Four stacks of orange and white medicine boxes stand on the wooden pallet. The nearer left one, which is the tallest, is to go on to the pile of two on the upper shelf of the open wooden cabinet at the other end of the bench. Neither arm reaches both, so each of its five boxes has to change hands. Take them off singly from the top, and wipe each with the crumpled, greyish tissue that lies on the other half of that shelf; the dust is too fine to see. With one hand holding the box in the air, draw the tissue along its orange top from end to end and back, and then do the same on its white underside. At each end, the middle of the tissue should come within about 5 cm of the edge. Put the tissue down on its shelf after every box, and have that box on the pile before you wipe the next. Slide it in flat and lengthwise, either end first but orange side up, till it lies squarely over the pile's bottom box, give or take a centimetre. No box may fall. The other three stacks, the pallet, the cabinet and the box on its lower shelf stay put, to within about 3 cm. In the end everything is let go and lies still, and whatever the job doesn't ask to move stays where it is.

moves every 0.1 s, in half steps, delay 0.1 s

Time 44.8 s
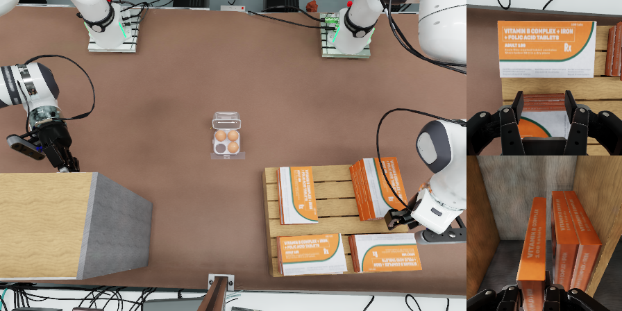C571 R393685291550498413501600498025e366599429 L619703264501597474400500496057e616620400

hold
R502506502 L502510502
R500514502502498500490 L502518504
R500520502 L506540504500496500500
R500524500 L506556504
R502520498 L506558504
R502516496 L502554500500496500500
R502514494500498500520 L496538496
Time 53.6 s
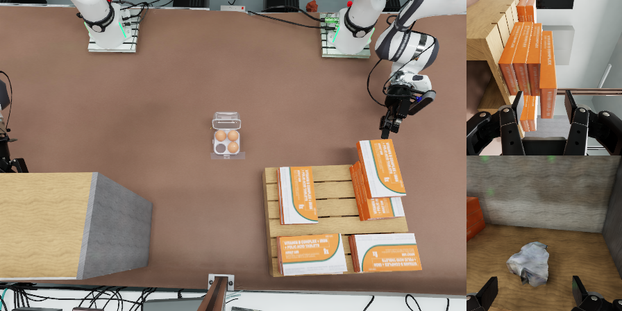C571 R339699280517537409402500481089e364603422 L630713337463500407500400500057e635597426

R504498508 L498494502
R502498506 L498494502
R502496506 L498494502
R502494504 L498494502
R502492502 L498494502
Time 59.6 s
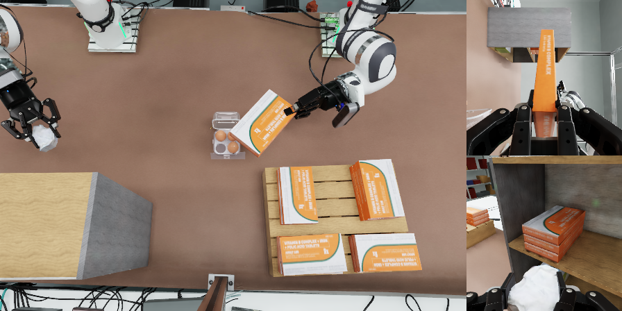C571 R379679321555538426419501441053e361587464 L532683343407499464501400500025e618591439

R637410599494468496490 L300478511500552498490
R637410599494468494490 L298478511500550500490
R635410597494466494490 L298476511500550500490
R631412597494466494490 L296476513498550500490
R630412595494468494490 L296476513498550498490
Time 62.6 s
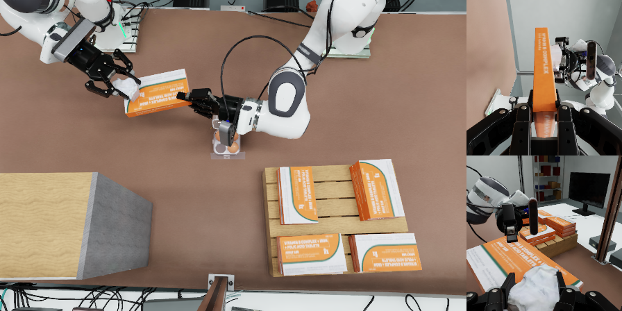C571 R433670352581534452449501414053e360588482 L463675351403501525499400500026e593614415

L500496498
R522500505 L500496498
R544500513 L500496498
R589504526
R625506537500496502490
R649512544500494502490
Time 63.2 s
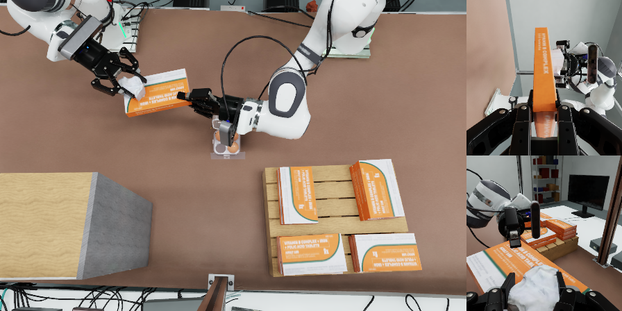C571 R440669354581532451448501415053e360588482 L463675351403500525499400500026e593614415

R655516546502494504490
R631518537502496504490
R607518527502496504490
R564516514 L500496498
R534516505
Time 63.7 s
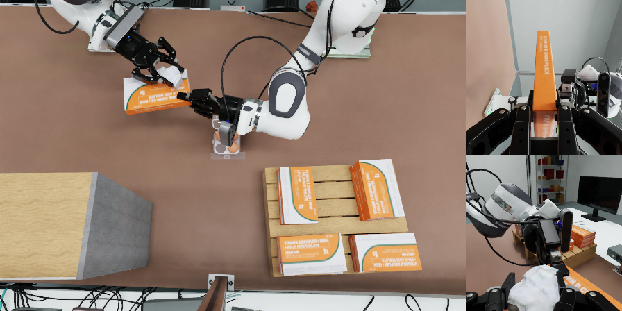C571 R464668361582532452449500414053e365587478 L463675351403500525500400499026e593614415

R496514494
R470512489
R431514480
R393516469
R357520462 L500502506
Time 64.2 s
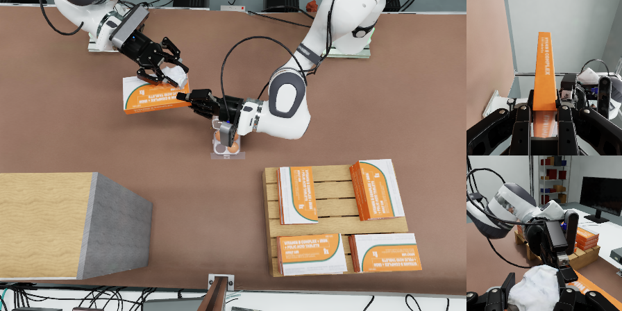C571 R466668361583532453451499413053e366587477 L462675350403500524500400499026e593614415

R331524460506504502490 L502502508
R321526467506506502490 L504500508
R321526475506506504490 L504498506
R348524486506504506490 L506498504
R374520495506502506490 L506498504
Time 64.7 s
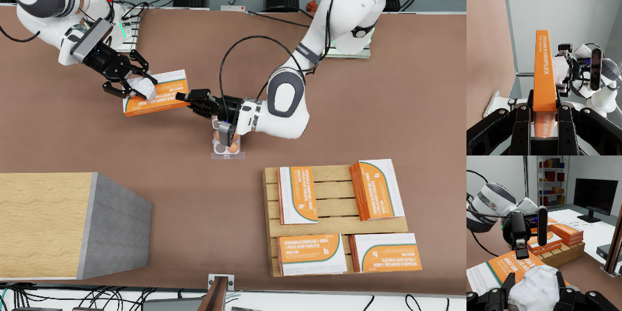C571 R443668351583530453451500413053e362587478 L462675350403500524500400499027e592614415

R412492504506502506490 L508498502
R438466510506500504490 L508498502
R452408507 L508498502
R456354501 L508502500
R458342497 L506512498
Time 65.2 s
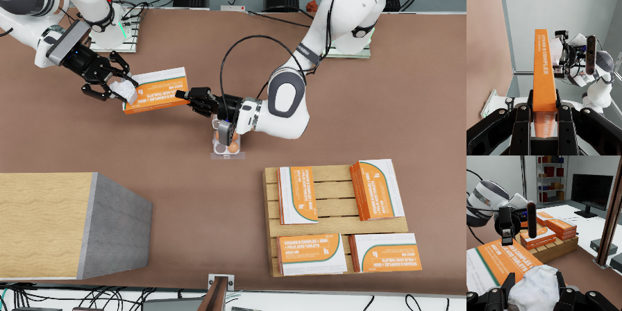C571 R432665349582534455451501413053e361587481 L462672351403497525503400499027e593614415

R462344497 L502530496500496492490
R472386509498500498490 L500542500543498479490
R478424515 L498544502549498479490
R483452520500494498490 L498536500583500472490
R485462520 L498528496569498476490
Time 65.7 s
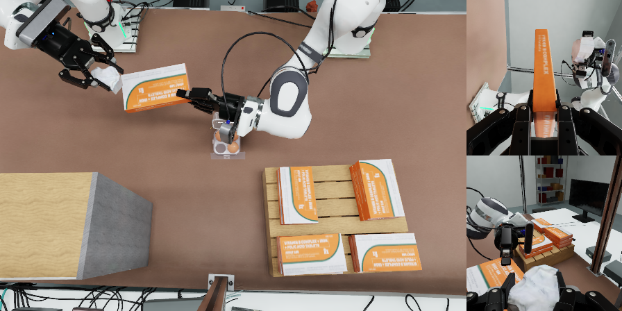C571 R430649347582534454451500413053e359589487 L463671351403497525498402482026e594613415

R489462532500486498490 L498526494589498472490
R491462542500476498490 L496526494605500467490
R495462556502462496490 L496526496623500463490
R498460566502454496490 L496526496631500461490
R498462568500450498490 L496526494635500461490
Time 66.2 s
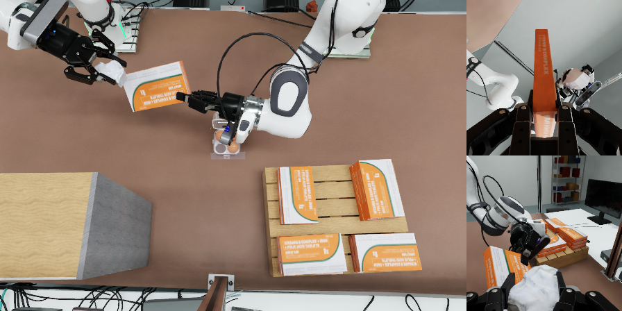C571 R432649353588534467464501407053e358588487 L463671351403498525482435426026e594613414

R500468566500446500490 L496526494635500461490
R501472556498450500490 L496528494637500460490
R499476548498456502490 L496528494637500460490
R497480532498466502490 L496530494637500460490
R493480526500476502490 L496530492637500460490
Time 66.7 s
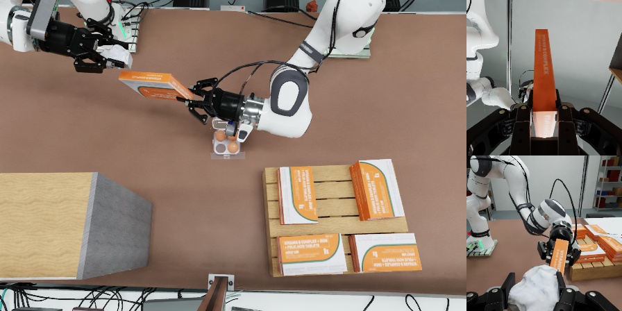C571 R435647364594532494493501400053e358588482 L463671352403498525475522406026e596613414

R492502514500484502490 L496530492637500460490
R490524508500490502490 L494530492637500460490
R492576498498492502490 L494530492639500460490
R490564500 L494532492603500469490
R494596492 L494532492605498469490
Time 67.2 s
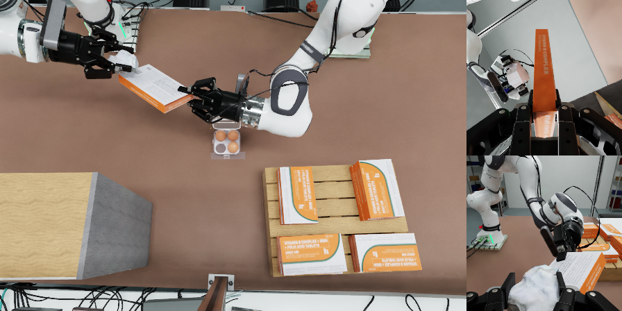C571 R436655365594534502502500400053e359587474 L463671352403498526488591460026e597613413

R494558492 L494532492579498476490
R496548490 L494530492552498483490
R496542490 L494524492526498491490
R494524494 L490512494512500498490
R492512496 L488502496508500500490
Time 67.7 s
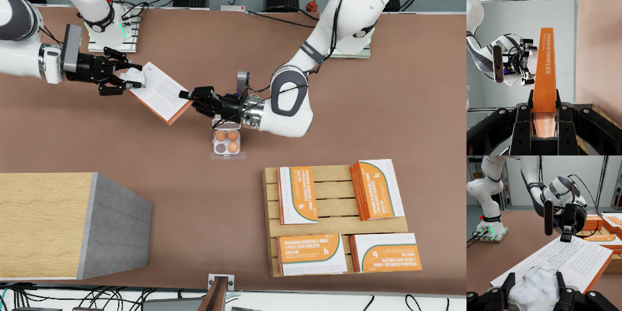C571 R437670363594533504504500400053e362587465 L464675351403501524500600497026e597614413

R490502500 L486494498506502502490
R490496500 L486488498506502504490
R502500488 L486486498
R515506476 L486488498
R539508451 L488490498
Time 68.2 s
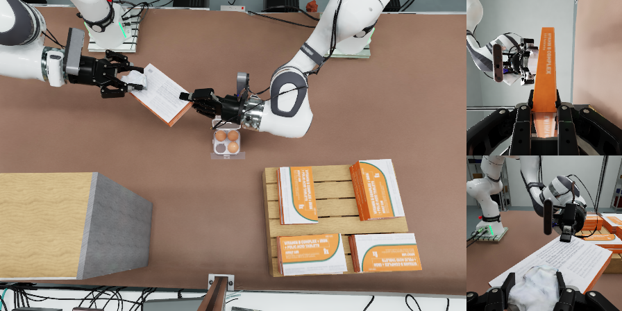C571 R438671363595532503503500400053e363587462 L464676351403501524501600500026e597614412

R558514430 L490490498
R572516414 L494492498
R580518406502500506490 L498492500
R582516402502502506490 L498492502
R579514400504502508490 L500490504
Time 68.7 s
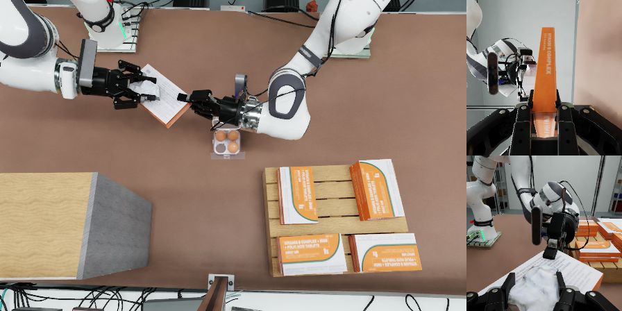C571 R451670351595530503504499400053e368589452 L463676350403500524501600500026e596616411

R566512410504502508490 L498488506
R552508421504504508490 L498488506
R528506441504504508490 L500490506
R511506460504506508490 L500492506
R486504486504506508490 L502494506
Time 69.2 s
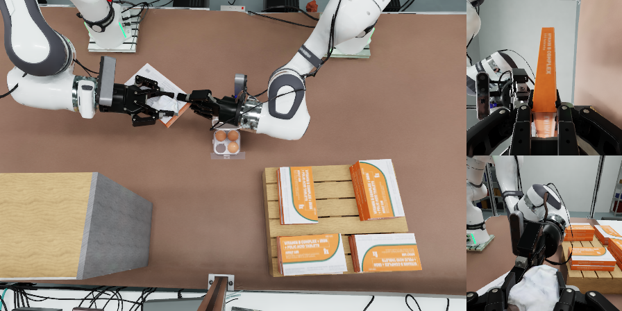C571 R462669341595531504505499400053e374592443 L463675350403500525500600501026e596616411

R466502507502506506490 L502496504
R435502536502506506490
R408500564502506506490
R382502589502504508490 L506500498
R363508608502504508490 L512504490
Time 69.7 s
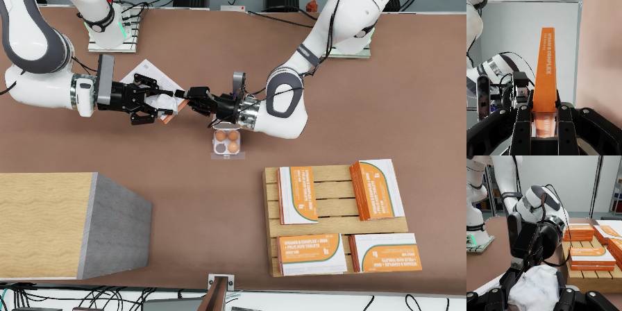C571 R458667343595530503503500400053e371591447 L460674353404498527499600501025e596616411

R355514624500500508490 L517506480496494498490
R357516634500498506490 L517506480496494498490
R379520623500496506490 L516506482
R401524611500496506490 L512506490
R432500584500496508490 L506506498
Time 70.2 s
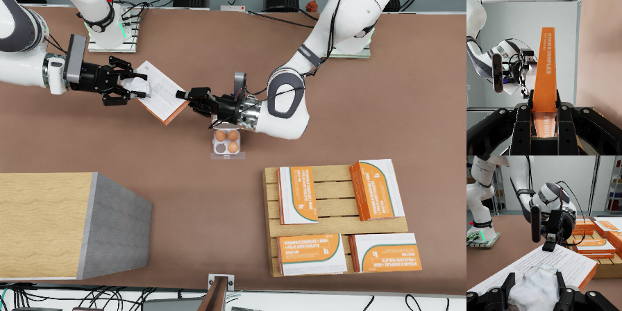C571 R439668358595530500500500400053e364588460 L463674350403499525499600499026e596615411

R454476563502496508490 L500506502
R465472549502496508490 L498504504
R471476539504496508490 L496508504
R473482535504498506490 L496516506
R473486531506498506490 L496518504
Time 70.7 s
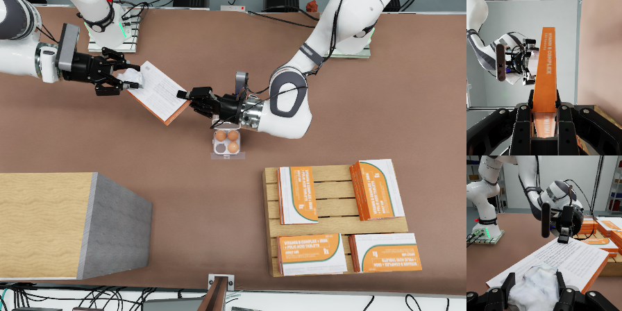C571 R436667362595532501502498400053e361587466 L463672350403499525499600499026e597614412

R475486531506498504490 L496518504
R475482527504498504490 L496514504
R477480523 L496510502
R482478518 L496510500
R492480512 L496510498
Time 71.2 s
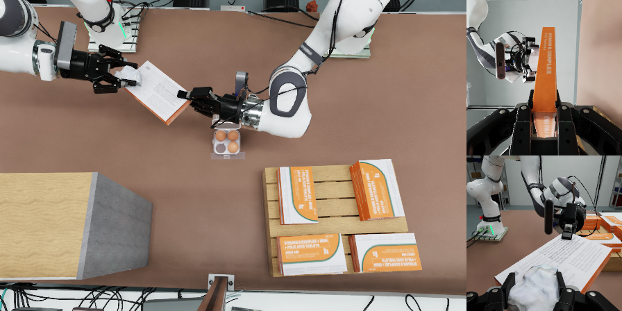C571 R433667365594534503502501400053e361587468 L463673351403499524499600500025e597614412

R500482506 L498512498
R504490500 L498512498
R506496496 L498512498
R506502494 L498510498
R504502494 L498510500
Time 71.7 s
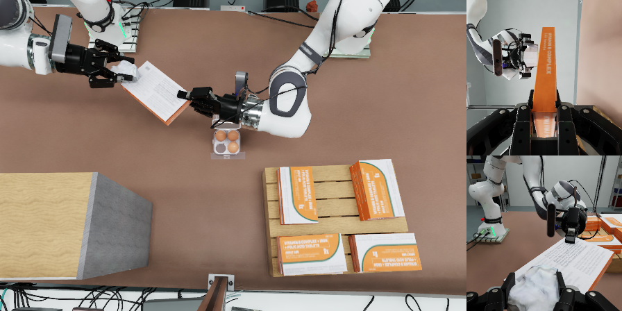C571 R433665366594533502502500400053e360587471 L463674350403499524499600500025e597614412

R504502494 L496508500
R504502492 L496506502
R504502492 L496504502
R504502492
R502502492
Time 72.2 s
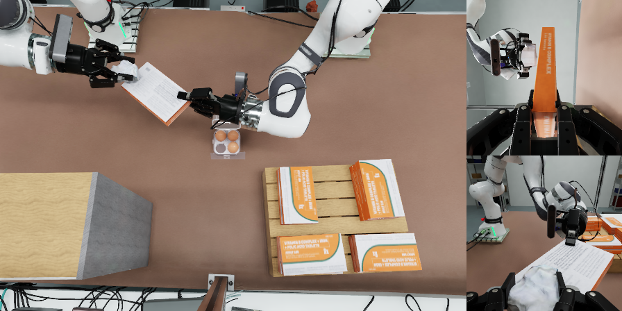C571 R433665367594533502503500400053e360587471 L463675351403499524499600500025e597615412

R502502492
R502502492
R502502494
R502500496
hold
hold
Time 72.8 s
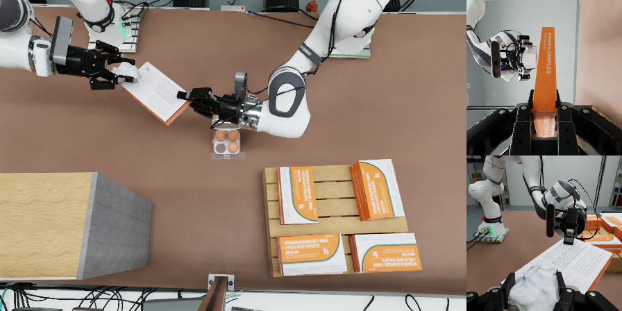C571 R433666365594534503503501400053e360587470 L463675351403500524499600499025e597615412

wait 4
R494484496
R488470490
R453454467500510500490
R419442446502520500490
R378474425502538502490
R352510414504552502490
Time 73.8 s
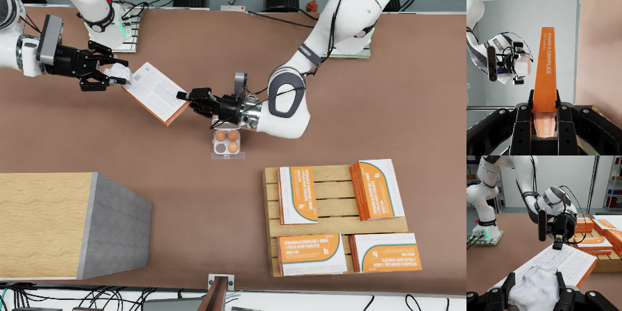C571 R426659357594533495495500400053e360587470 L462675351403500524499600499025e596615412

R342544410504562504490 L502500500480500505490
R346560410504566502490 L502500500460500509490
R350570412504568502490 L502500500424500520490
R352574410502566502490 L502500500399500527490
R350578406500566502490 L502500500381500531490
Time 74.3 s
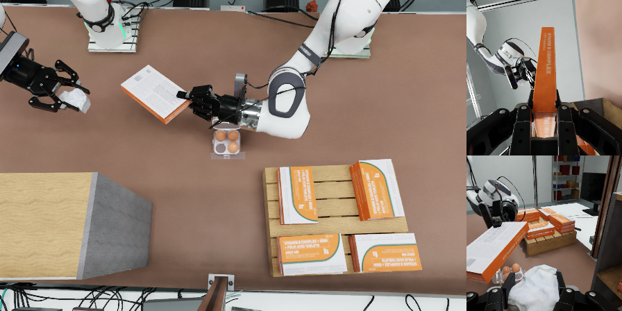C571 R400666340586534462459502409053e358587470 L462675351403500524494597476025e596615412

R347580402500566504490 L502500500375500531490
R345584400502566504490 L502500500373500533490
R343584400502566504490 L502498500373500533490
R341582396502564506490 L502498500371500533490
R339580392502564506490 L502496500371502533490
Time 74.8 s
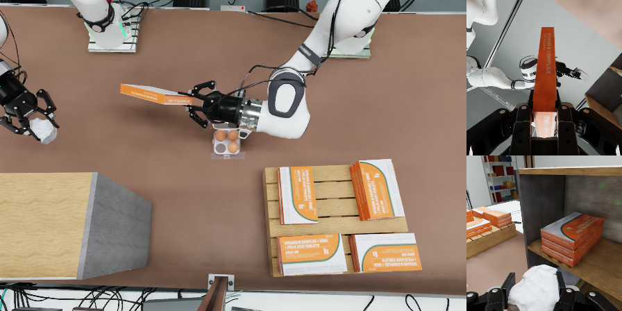C571 R369681320558534426421503439053e359588459 L462675350403501524478540411025e596615412

R347578386502562508490 L502494502371502533490
R357576380504558508490 L504494502371502535490
R395564369504546508490 L504494504371502535490
R426550360504534508490 L506494504371502535490
R460538357504524508490 L506494504373502535490
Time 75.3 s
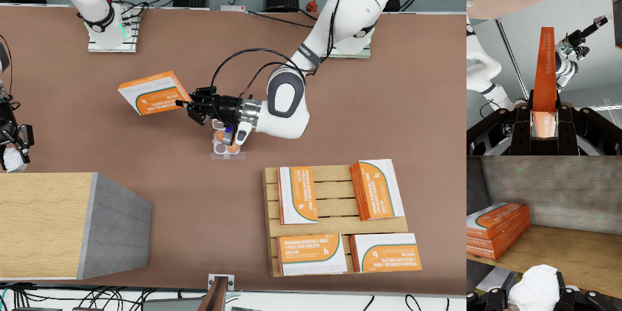C571 R347691299530535411405503470053e362594440 L462676350403501523479456413025e596615412

R480532356504518508490 L506494504371502535490
R492530358504516506490 L506492504371502535490
R492530362504516504490 L506492506371502535490
R489538392504514502490 L506492506389502531490
R488546422504510502490 L506490506407502526490
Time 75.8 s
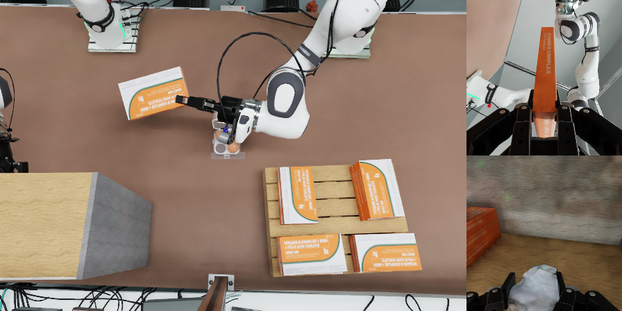C571 R347695274522535409403501477053e365604422 L462676350403501523493404474025e595615412

R485538458504508502490 L508490506440504518490
R483524480504506502490 L508490506466506511490
R484508494502506502490 L510492508484512506490
R482498500502506502490 L510494510490518504490
R482498502502506502526 L510496512494524504490
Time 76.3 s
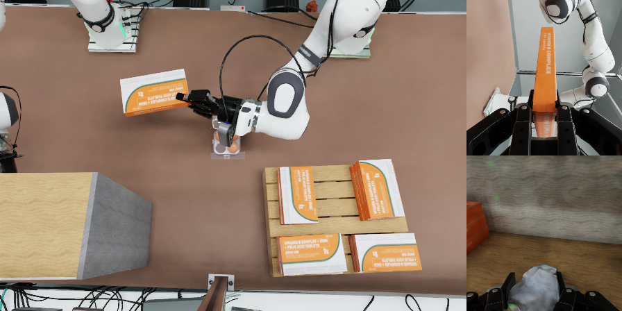C571 R347700268521536409403501478053e366610415 L462676351403502526498400498025e595616412

R482500504502506502526 L508500510496530504490
R484484512502504502532 L508502508500532504490
R489470520502504500526 L506502506500534502490
R492460560500498500517 L506502504502530502490
R495452598500494500505 L504500504502528502490
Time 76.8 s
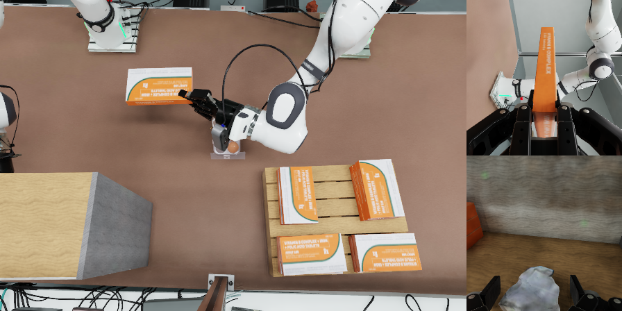C571 R344699269518537409402501481084e366608416 L464676353410503543497400502025e594621408

R500462644500486500500 L502498502502520504490
R507472678500480500500 L502496502502516504490
R529476695508472496500 L502494502502510504490
R549478701514466490500 L502494504502508502490
R582472674527458477500 L504492504
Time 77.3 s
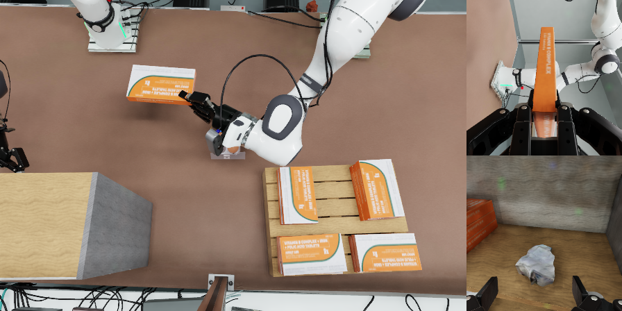C571 R341695289523540411403502476089e363598430 L464677353414503551498400501025e592628404

R608466643537454467500 L504492504
R621466619547454461495 L504494504
R621470603551456461495 L504496502
R617478599553456461493
R613482597555456463500
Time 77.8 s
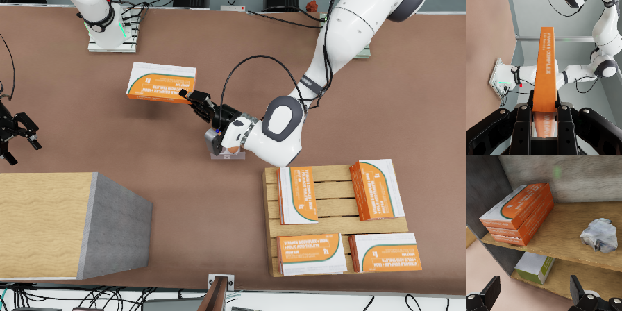C571 R359689310554552433416530456084e360591446 L464676354415502553498400501025e592628404

R606482595555456463500
R600480591557456465500
R598480588557456465495
R594488584559454466495
R592494580559454466493
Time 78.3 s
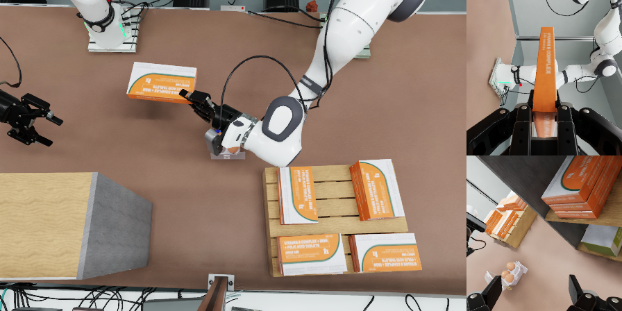C571 R383682328583548473445568453077e360592444 L465676354416502553499400501025e592629404

R590500578561452468500
R590500578561452468500
R590498578561450468500
R590496580561450468500
R588492580559450468500
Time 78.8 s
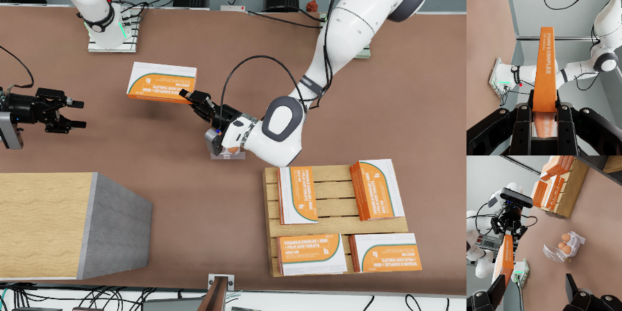C571 R402678341595528512476592470075e361598431 L465676354416502553499400501025e592629404

R582490574557454471495
R578486566553458471495
R557484549543468475494
R539484535534476481500
R515488520522486487500
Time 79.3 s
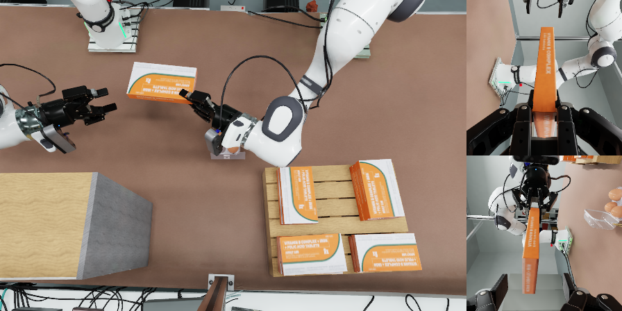C571 R418677353591505540497600495069e364606419 L465676354416502553499400501025e592629404

R500486512514492494500
R494486508510496496500
R492486508508496496500
R494488508508496498500
R496490508508496498500
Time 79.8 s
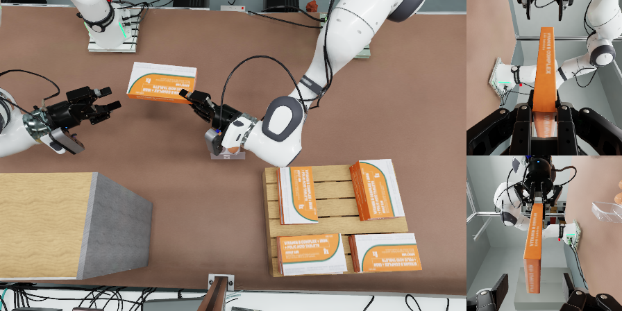C571 R418676353590502543499600498069e364608417 L465676354416502553498400501025e592629404

R498494506506498498500
R498498506
hold
hold
hold
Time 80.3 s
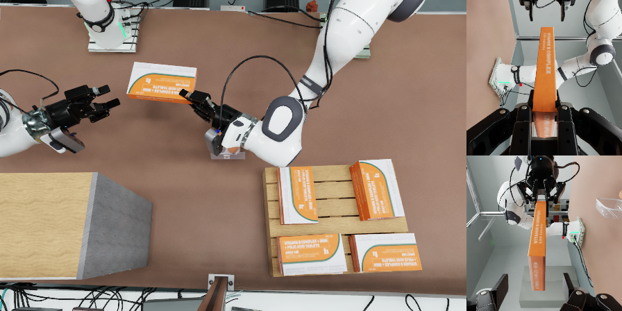C571 R418675354590500543500600501069e363608416 L465676354416502553498400501025e592629404

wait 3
R510500508
R518500514
R543500527500502500495
R565502540500504502495
R581502546500506502487
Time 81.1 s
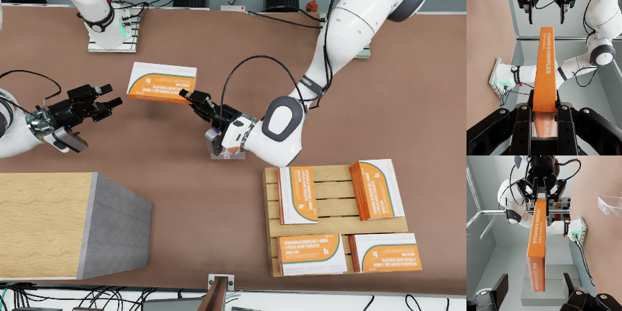C571 R420675355590498544501600502066e364608417 L465676354416502553498400501025e592629404

R589498550498506504492
R575494544496506504489
R557492535496506504500
R533492523496508502500
R514496512496508502500
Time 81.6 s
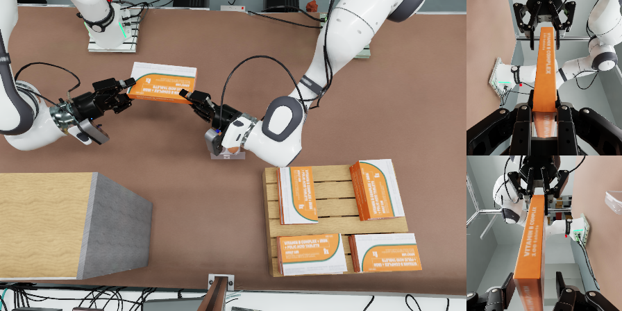C571 R434676362589498545501600503052e367605420 L465676354416502553498400501025e592629404

R506498506496508502500
R504500504496506502500
R504498504496506502460
R504498504496506502460
R504498504496506502460
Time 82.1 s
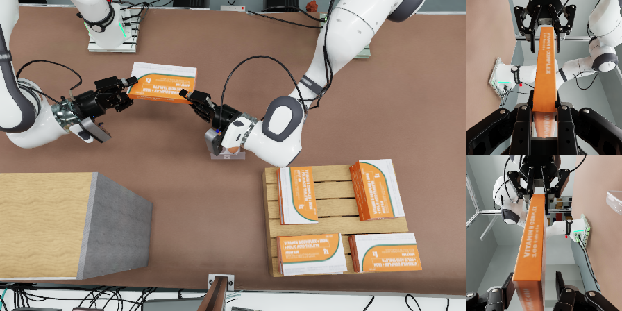C571 R434676362590498544501600503044e368604422 L465676354416502553498400501025e592629404

R504496506496504502464
R504500506496502502474
R504500504496500500475
R502502502498500500476
hold
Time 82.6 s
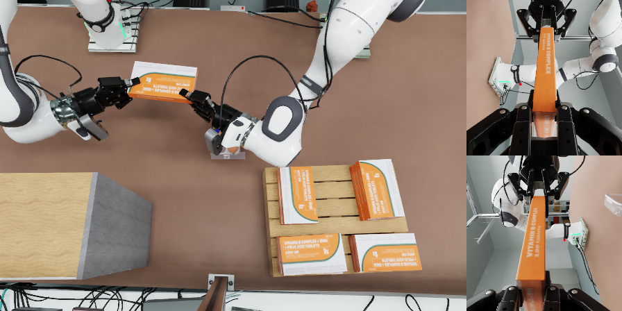C571 R434675363591500542499600502025e368602424 L465676354416502554499400501025e592629404

hold
hold
hold
L498502496498498500514
L498502496500498500512
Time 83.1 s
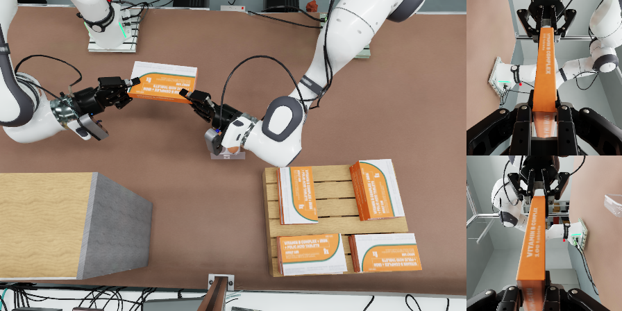C571 R434675363591500542499600501025e368602424 L465676354416502554499400501025e592629404

L498502496498498500512
L498502498500498500507
R498500496
R494498494
R494498494 L500502504
